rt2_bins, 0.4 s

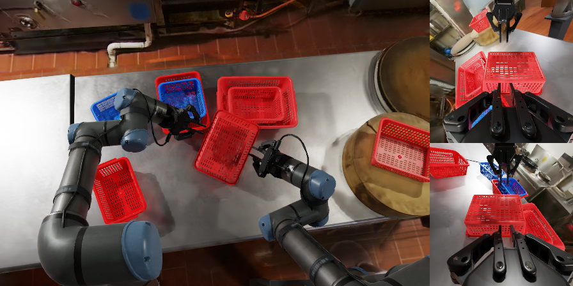R 513 -164 176, 55 52 -65, 83 -39 40, 22. L 602 20 176, -5 -76 -65, -83 40 -40, 22. Camera 161 25 1255, 34 -5 -94, -2 -100 4

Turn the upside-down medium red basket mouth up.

0 129 129 96 128 128 128 191 128 126 95 128 128 128 192
